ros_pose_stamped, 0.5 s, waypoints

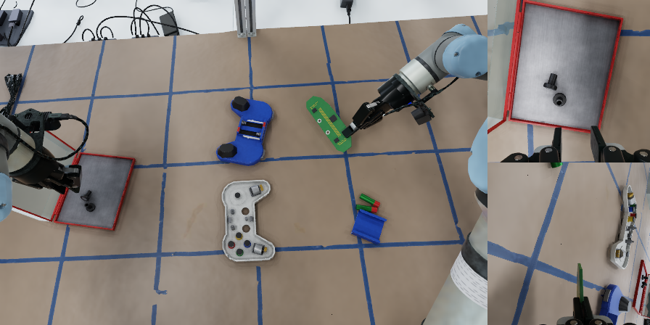R 585 -247 70, -37 73 -57, -26 51 82, 4. L 441 404 152, 0 0 -100, 1 -100 0, 30. Camera 171 -12 823, 42 4 -91, -3 -100 -6
right_pose: {position: {x: 0.5851, y: -0.2467, z: 0.0696}, orientation: {x: 0.207, y: -0.862, z: -0.450, w: 0.106}}
right_gripper: {position: 0.0035}
left_pose: {position: {x: 0.4410, y: 0.4044, z: 0.1517}, orientation: {x: -1.000, y: -0.003, z: 0.001, w: 0.000}}
left_gripper: {position: 0.0296}

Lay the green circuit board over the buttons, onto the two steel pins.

right_pose: {position: {x: 0.5289, y: -0.0780, z: 0.1068}, orientation: {x: 0.189, y: -0.844, z: -0.489, w: 0.110}}
right_gripper: {position: 0.0003}
left_pose: {position: {x: 0.4408, y: 0.4042, z: 0.1516}, orientation: {x: -1.000, y: -0.003, z: 0.001, w: 0.000}}
